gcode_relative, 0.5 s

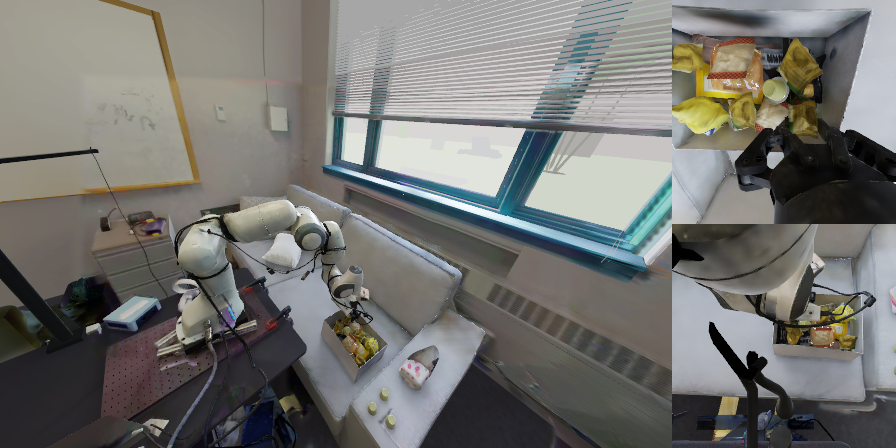R 547 -200 103, 0 1 -100, 8 100 1, 49. Camera -73 -677 1075, 62 64 -45, 74 -67 6

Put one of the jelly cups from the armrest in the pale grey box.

G91 G1 X-5.0 Y9.9 Z58.3 A0.1 B1.0 C-0.2 S82.2
